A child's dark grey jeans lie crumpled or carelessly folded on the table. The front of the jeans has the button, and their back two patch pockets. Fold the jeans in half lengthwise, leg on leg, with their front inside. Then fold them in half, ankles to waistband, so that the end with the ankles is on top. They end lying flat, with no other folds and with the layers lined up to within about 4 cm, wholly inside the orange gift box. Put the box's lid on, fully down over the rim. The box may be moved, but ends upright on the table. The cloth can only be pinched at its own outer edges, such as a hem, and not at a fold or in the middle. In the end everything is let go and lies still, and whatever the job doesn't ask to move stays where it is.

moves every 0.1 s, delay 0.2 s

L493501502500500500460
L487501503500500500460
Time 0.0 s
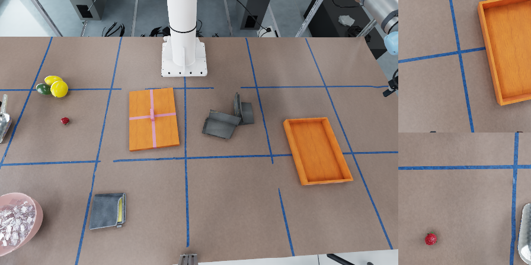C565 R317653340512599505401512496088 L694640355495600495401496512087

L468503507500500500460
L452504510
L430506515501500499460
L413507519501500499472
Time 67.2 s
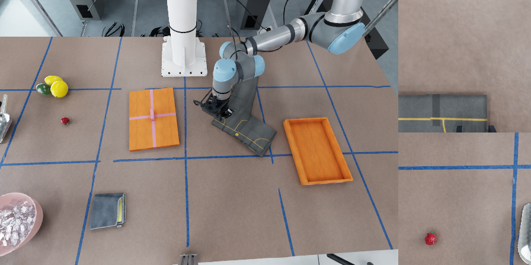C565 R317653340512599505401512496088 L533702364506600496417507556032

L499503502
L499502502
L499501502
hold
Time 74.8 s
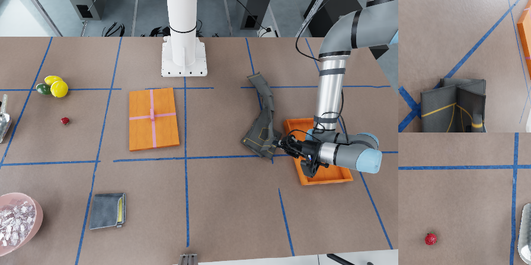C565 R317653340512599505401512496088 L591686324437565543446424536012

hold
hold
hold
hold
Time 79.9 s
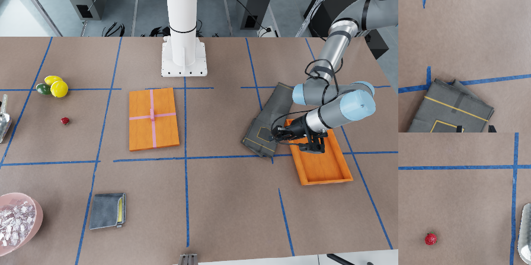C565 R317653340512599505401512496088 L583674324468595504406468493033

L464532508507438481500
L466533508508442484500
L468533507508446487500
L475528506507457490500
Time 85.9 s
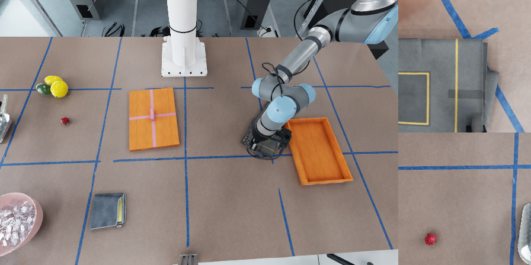C565 R317653340512599505401512496088 L570699327500600500454500411012

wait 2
L500497501499499501490
L500493502498499502490
L501484503495498504490
L502476503493498505490
L502464502490496507490
L502455501488495509490
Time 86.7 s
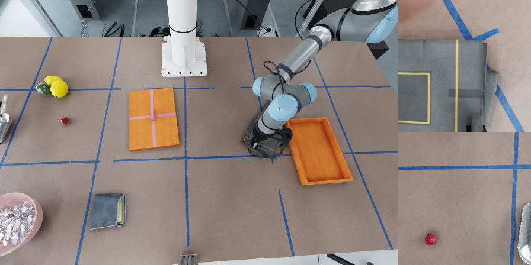C565 R317653340512599505401512496088 L571698328498600498455498411012

L501442498485493511490
L501432495484492513490
L500419491481490514490
L500410488480489515490
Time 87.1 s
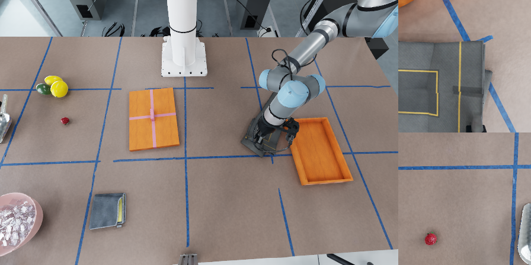C565 R317653340512599505401512496088 L571688328492599489459486410012

L498401483479488516490
L497396479479487516490
L496393474479486516490
L495391470480485516490
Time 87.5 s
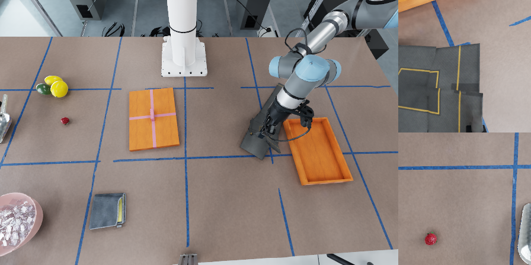C565 R317653340512599505401512496088 L571668325482594472469468411012

L495391466481485515490
L495392463482485514490
L495393459483485513490
L494394456484485512490
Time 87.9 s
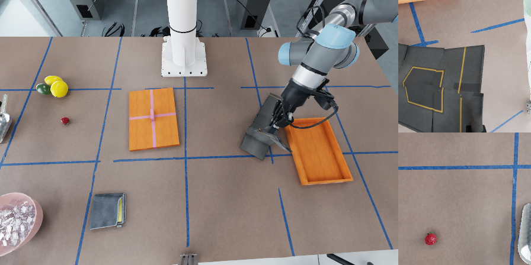C565 R317653340512599505401512496088 L570642318475585454485450415012

L494396452485485511490
L494398449486484509490
L495401446487485508490
L495403444488485507490
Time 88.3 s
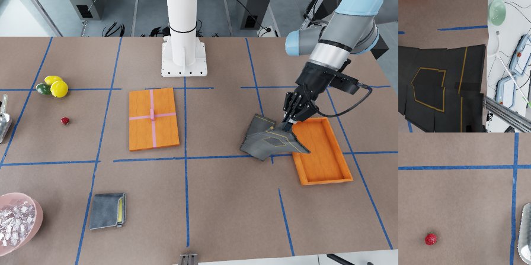C565 R317653340512599505401512496088 L569617308473575440501438421012

L496410444490486506490
L496417445492487505490
L497427450493488504490
L497435454494489503490
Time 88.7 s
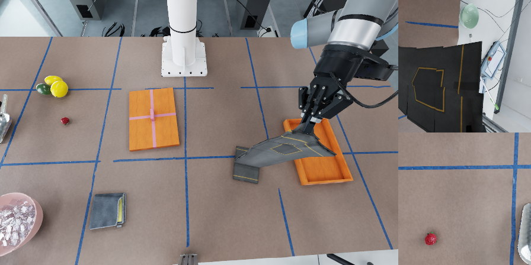C565 R317653340512599505401512496088 L568594295477567430515431429012

L498445461495491503490
L498453467496492502490
L499464474497494502490
L499473480498496501490
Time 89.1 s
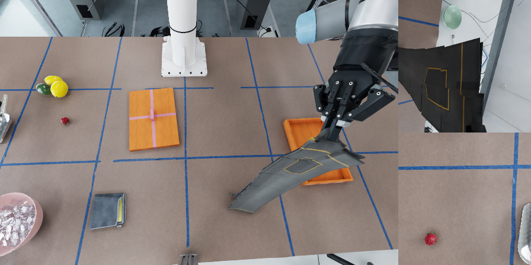C565 R317653340512599505401512496088 L567578284482563425523428434012

L499482487499497501490
L499489492
L499494495
L499497497
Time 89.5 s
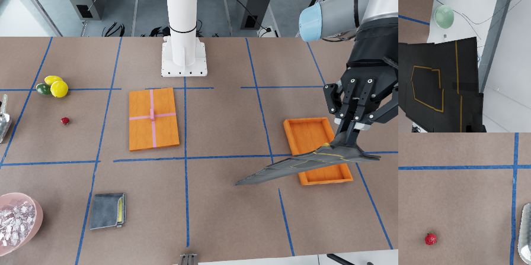C565 R317653340512599505401512496088 L567571279484561423526427437012

L500498498
hold
hold
hold
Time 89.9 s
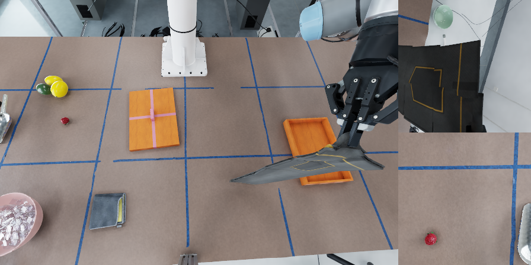C565 R317653340512599505401512496088 L567570278484561423527427437012

hold
hold
hold
hold
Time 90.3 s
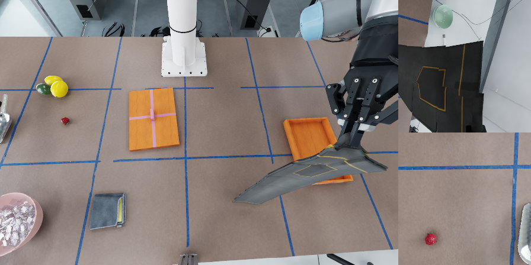C565 R317653340512599505401512496088 L567570277484561423527427437012

hold
hold
hold
hold
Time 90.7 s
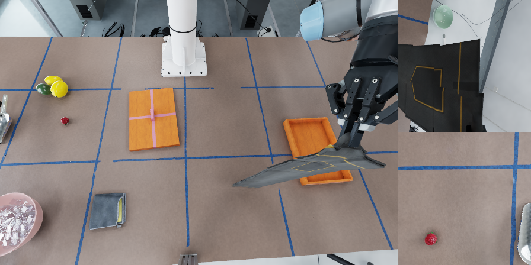C565 R317653340512599505401512496088 L567570277484561423527427437012

hold
hold
hold
hold
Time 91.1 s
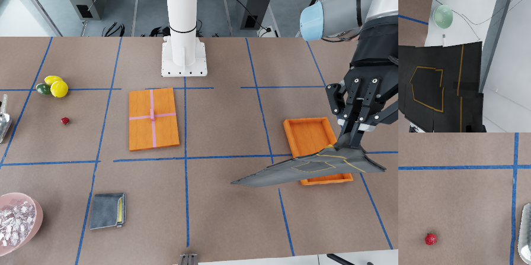C565 R317653340512599505401512496088 L567570277484561423527427437012

hold
hold
hold
hold
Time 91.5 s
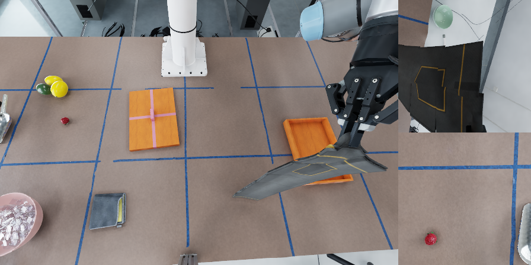C565 R317653340512599505401512496088 L567570278484561423527427437012

hold
hold
hold
hold
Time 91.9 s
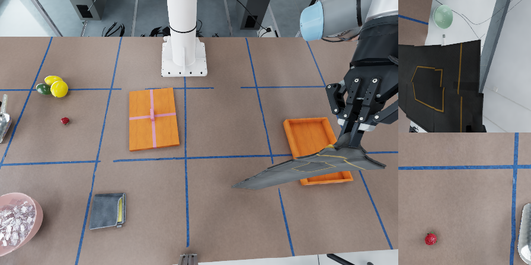C565 R317653340512599505401512496088 L567570278484561423527427437012

hold
hold
hold
hold
